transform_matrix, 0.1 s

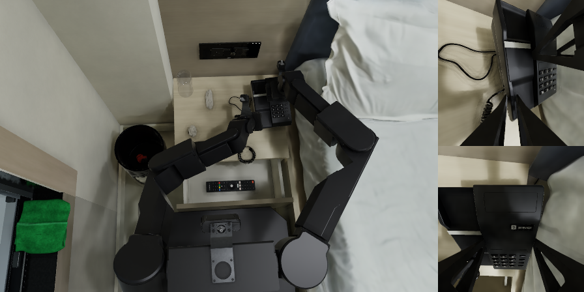R 593 -278 465, 14 1 -99, 8 -100 0, 81. L 517 -184 436, 51 -50 -70, -17 -85 49, 16. Camera 50 38 1548, 31 -6 -95, -6 -100 4
right matrix: 0.988 0.077 0.136 0.593 0.077 -0.997 0.008 -0.278 0.136 0.003 -0.991 0.465; gripper: 0.081
left matrix: 0.844 -0.168 0.509 0.517 0.134 -0.853 -0.504 -0.184 0.519 0.494 -0.697 0.436; gripper: 0.016

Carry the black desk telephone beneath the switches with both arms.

right matrix: 0.988 0.074 0.135 0.594 0.074 -0.997 0.008 -0.272 0.135 0.002 -0.991 0.465; gripper: 0.060
left matrix: 0.844 -0.164 0.510 0.519 0.140 -0.851 -0.507 -0.177 0.517 0.499 -0.695 0.436; gripper: 0.000
